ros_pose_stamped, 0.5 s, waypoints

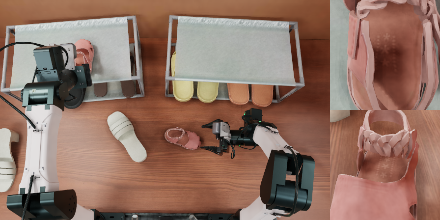R 307 -142 69, 7 92 -38, 99 -10 -7, 79. L 483 295 256, 59 6 -80, 10 -99 0, 72. Camera 152 6 969, 28 0 -96, 1 -100 0
right_pose: {position: {x: 0.3065, y: -0.1421, z: 0.0693}, orientation: {x: -0.631, y: -0.542, z: -0.392, w: 0.393}}
right_gripper: {position: 0.0788}
left_pose: {position: {x: 0.4828, y: 0.2954, z: 0.2555}, orientation: {x: -0.948, y: -0.048, z: -0.314, w: 0.016}}
left_gripper: {position: 0.0722}

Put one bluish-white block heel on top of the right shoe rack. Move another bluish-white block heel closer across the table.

right_pose: {position: {x: 0.2472, y: -0.0194, z: 0.1077}, orientation: {x: -0.817, y: -0.417, z: -0.334, w: 0.215}}
right_gripper: {position: 0.0894}
left_pose: {position: {x: 0.4008, y: 0.4232, z: 0.2331}, orientation: {x: -0.970, y: -0.012, z: -0.243, w: -0.004}}
left_gripper: {position: 0.0897}
